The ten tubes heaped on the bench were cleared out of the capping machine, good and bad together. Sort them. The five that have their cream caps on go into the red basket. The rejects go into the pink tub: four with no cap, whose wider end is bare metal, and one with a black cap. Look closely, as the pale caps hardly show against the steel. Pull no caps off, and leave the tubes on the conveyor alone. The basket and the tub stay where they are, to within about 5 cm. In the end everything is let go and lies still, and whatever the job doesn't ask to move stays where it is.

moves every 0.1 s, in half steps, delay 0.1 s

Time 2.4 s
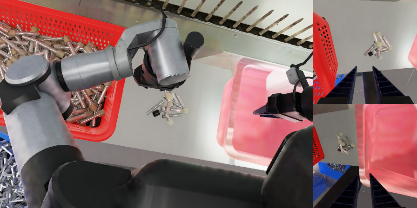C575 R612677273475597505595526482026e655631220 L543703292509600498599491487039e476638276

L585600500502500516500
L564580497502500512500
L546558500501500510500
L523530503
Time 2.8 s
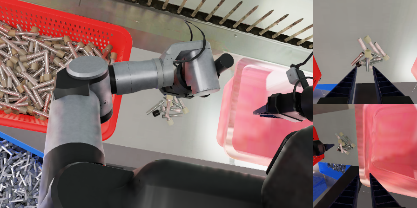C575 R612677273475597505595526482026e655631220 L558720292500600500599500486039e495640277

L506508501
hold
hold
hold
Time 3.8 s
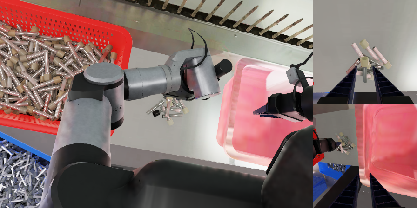C575 R612677273475597505595526482026e655631220 L559730292500600500599500484039e501642274

L499532496
L499518496500498500461
L499506496500500500461e501496506
L500500498500500500475e499494508
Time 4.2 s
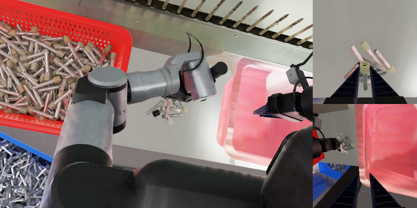C575 R612677273475597505595526482026e655631220 L559734291500600500599500485020e502642273

L498500500500500500482
L500500500500500500482
L500500500500500500482
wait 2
L502486500
L500470500
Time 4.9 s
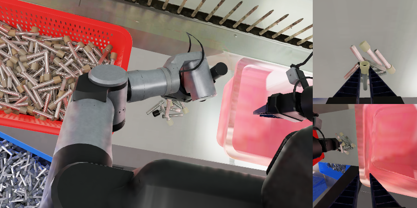C575 R612677273475597505595526482026e655631220 L559733291499600500599501485020e501641275

L500452502
L500440502
L482430504
L463426509
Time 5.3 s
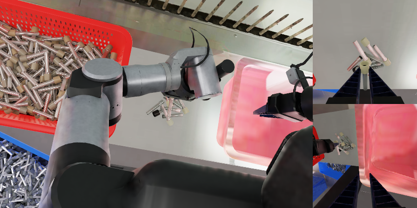C575 R612677273475597505595526482026e655631220 L557721291499600500599501485020e497639277

L461444509
L469460506
L482480502e478482513
L496494501e493488509
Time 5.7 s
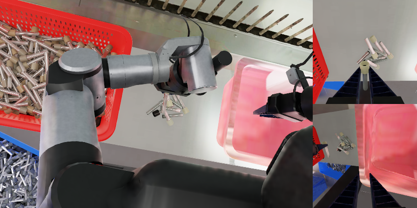C575 R612677273475597505595526482026e655631220 L551713293500600500599500485020e490636280

hold
hold
hold
L482478502
L464458505
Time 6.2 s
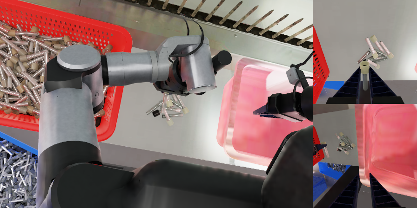C575 R612677273475597505595526482026e655631220 L550712293500600500599500485020e487634281

L437432511
L420412509
L403412513e399430514
L393420513e392418505
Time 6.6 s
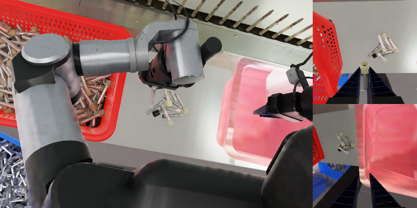C575 R612677273475597505595526482026e655631220 L535697294499600500599501485020e474628283

L377448519
L371472518
L368514512
L375544515
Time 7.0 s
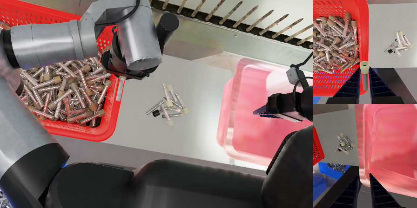C575 R612677273475597505595526482026e655631220 L510689298500600501599500484020e451614278

L386574510
L394590510
L416588504
L432578501
